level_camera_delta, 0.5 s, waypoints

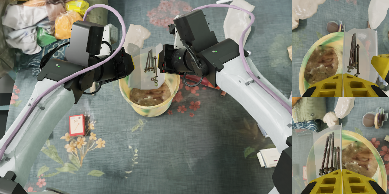R 15 689 379, -48 79 38, 87 48 11, 0. L -79 670 364, 49 74 47, 84 -55 -1, 0. Camera 875, -5 93 38, 100 5 0

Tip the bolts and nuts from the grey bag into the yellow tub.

R498506506547497506499 L497514505545495506499
